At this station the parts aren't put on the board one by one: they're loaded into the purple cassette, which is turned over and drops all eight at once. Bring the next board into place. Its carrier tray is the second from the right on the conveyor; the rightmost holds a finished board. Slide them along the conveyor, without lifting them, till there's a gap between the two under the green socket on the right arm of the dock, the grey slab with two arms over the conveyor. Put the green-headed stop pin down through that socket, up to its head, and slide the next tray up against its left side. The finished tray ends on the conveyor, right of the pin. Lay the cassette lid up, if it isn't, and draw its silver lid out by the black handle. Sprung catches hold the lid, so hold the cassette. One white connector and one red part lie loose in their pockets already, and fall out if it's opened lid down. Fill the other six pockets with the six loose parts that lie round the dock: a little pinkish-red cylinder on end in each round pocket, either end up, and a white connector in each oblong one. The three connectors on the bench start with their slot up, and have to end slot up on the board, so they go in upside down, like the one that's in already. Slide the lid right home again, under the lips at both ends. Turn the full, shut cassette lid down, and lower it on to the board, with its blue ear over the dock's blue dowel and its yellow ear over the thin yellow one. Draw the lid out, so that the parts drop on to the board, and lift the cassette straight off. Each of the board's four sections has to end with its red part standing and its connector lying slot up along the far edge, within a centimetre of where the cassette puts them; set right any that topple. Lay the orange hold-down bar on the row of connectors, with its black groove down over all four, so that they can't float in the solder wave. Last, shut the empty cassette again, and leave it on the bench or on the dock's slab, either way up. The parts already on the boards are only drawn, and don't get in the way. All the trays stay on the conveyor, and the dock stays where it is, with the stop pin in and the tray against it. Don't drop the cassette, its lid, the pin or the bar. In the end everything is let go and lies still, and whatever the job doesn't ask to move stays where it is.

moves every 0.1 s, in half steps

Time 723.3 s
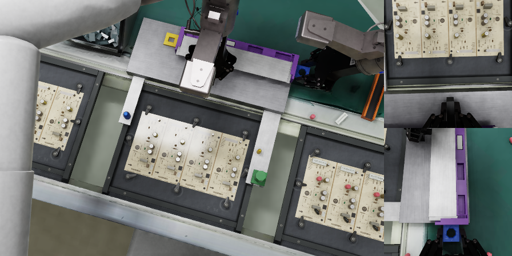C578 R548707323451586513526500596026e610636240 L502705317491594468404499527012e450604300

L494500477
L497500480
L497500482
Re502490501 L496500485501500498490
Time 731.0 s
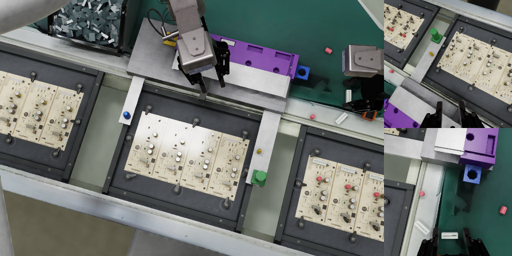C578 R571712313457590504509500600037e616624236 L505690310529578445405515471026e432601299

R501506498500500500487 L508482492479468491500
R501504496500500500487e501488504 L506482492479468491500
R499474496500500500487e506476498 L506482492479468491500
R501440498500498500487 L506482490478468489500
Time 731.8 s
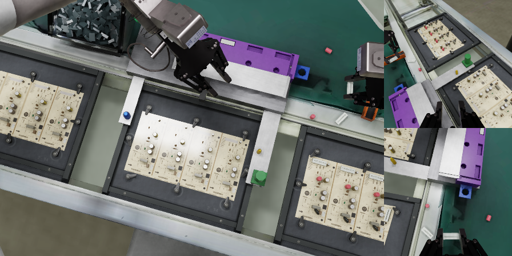C578 R566697312446583514510490599026e622619227 L509682308564555447432510428026e414606294

R463458477524502529504 L508478490479472491500
R462462475524502529500 L508480490477472492500
R463462477522502529500 L508480490475474492500
R463462477522500529500 L508480490475476492500
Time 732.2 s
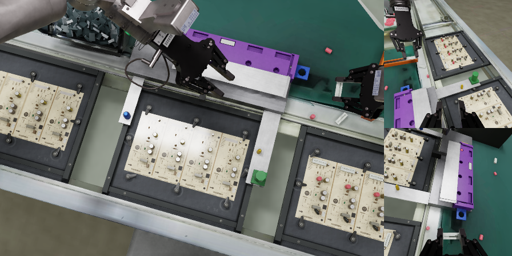C578 R559689309432568527514476596026e626621217 L510678307576544453446502416026e407608290

R463462477524500529500 L508480490476476494500e465520478
R462462475522502527500 L507480488474478495500e465522478
R462462475522502527500 L510474489473480493500
R463460477522502529500 L510474491473480493500
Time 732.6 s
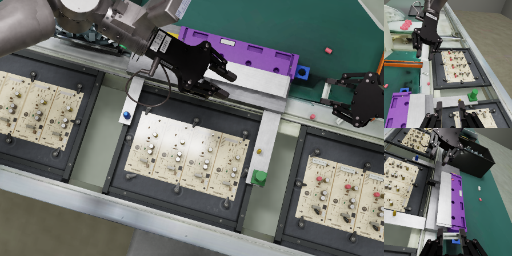C578 R550679305419544539523461589025e627622207 L512673305586531459462485409026e401611286

R463464477522502529500 L512474491471482493500
R463464477522502529500 L511474487469486494500
R460464475522500529500 L509474487470488496500
R462466475522500527500 L510474489470490496500
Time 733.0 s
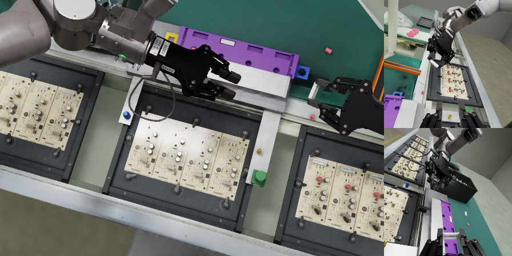C578 R543669302413518546533451581025e627625204 L514668303591519464471466410026e398612284

R460466475522500527500 L511472489467494494500
R458464476522500529500 L511472487465496493500
R458464474522500529500 L511472487463500493500e500520500
R458464476522500527500e491540505 L513470486463502493500e503522503
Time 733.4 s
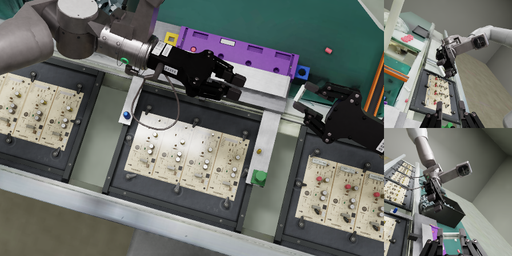C578 R536661298413492548544446571025e626629204 L516663301593505463472445422026e398615284

R458464476522500529500e487546506 L514470490463502493500
R461466479522500527500 L511474489465504495500
R473484484513500517500 L508484492479504497500
R481484491510500514500 L507486494482502496500
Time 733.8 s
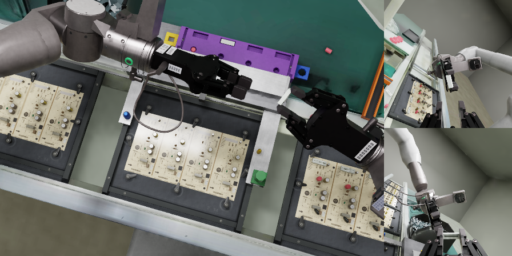C578 R529654295416472546553444563025e624637206 L517658299592494461469430435026e399617285

R483482490510502514500 L509482494481502497500
R481482491510500514500 L509484494482502496500
R483486490509500512500 L507486494487502497500e499516498
R488490495506500509500 L505492495491502498500e497518497
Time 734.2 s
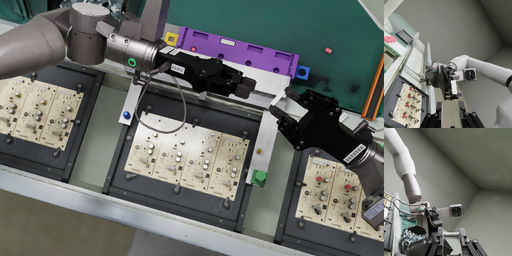C578 R526651293419461544559445559025e622641208 L518656298591489461467424444026e400619285

R495498495 L503488497489500497500
L505486497484502496500
L507484494482502496500
L507486494485502498500
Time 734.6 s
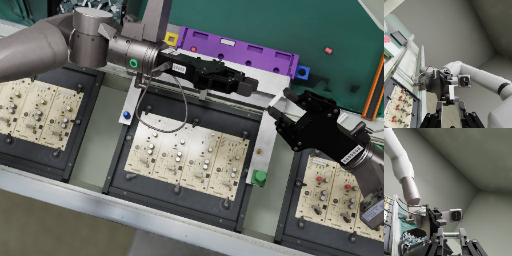C578 R526650293420460544559445559025e622642208 L519653298591483463465419453026e400620285

L506488492487502497500
L505492495493502498500
L505496495e499510498
L503496497e497510497
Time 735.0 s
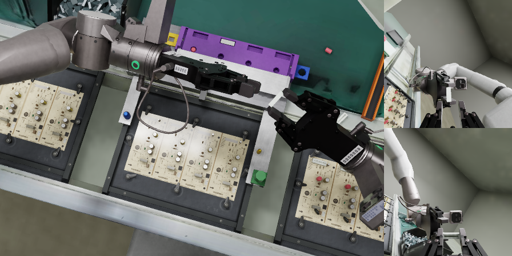C578 R526650293419460544559445559025e622642208 L519652297591480463464417457026e400621285

hold
hold
hold
hold
L525496491501500502500
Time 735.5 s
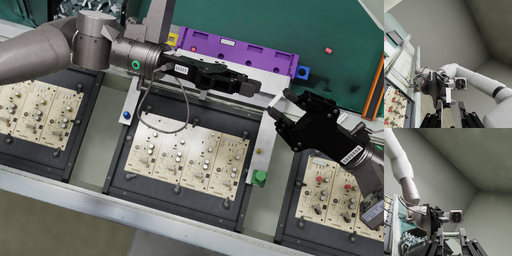C578 R526650293419460544559445559025e622642208 L519652297591480463464417457026e400622285

L547494483501498504500
L544488480
L531488485
L515494494
